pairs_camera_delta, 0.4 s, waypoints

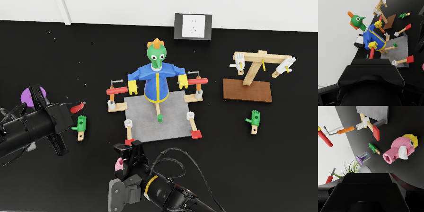R -101 140 697, -64 -32 70, -5 92 38, 70. L -195 6 641, 62 -36 70, 32 93 20, 13. Camera 824, 1 -49 -87

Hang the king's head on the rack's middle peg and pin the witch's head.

R: position x=-2 y=+19 z=-10 rotation rx=-15.4 ry=-12.8 rz=+20.4 grip=+1 | L: position x=+0 y=+0 z=+0 rotation rx=+0.1 ry=-0.1 rz=+0.1 grip=-13
